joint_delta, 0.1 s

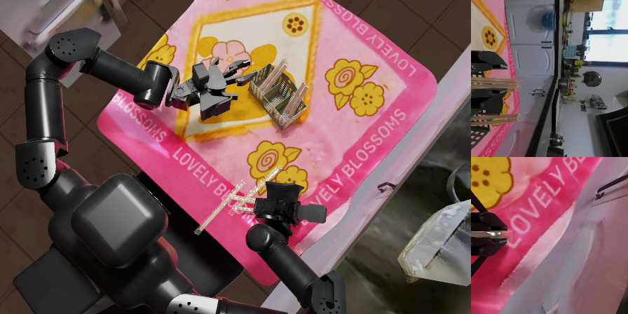R joints -83 -59 126 -134 -137 -53 -81, 371 -291 52, 26 -37 -89, -81 -58 1, 9. L joints -87 51 -124 -112 78 -30 42, 570 102 221, 93 -37 -8, -37 -93 3, 28. Camera 196 -193 1473, 12 12 -99, 68 -74 0

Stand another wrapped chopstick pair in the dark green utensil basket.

R454509540487514504497491 L479539497460506523486508
